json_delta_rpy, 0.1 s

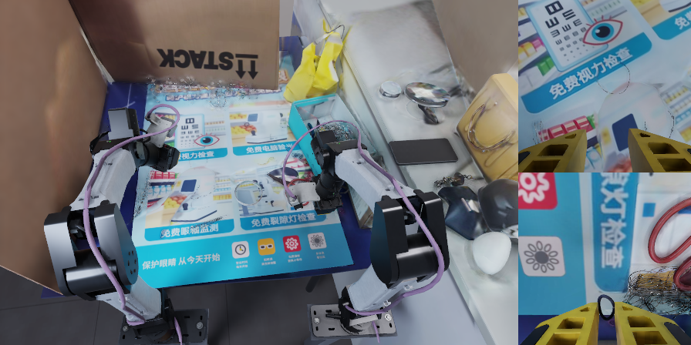R 277 -178 78, 1 5 -100, 99 13 2, 10. L 416 235 151, 59 -28 -76, -41 -91 1, 28. Camera -114 12 837, 56 -3 -83, -4 -100 1

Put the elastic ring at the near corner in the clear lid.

{"right": {"position": {"x": 5.3, "y": 13.6, "z": 0.6}, "rotation": {"roll": 0.0, "pitch": 0.0, "yaw": -2.7}, "grip": 0.00}, "left": {"grip": 0.30}}
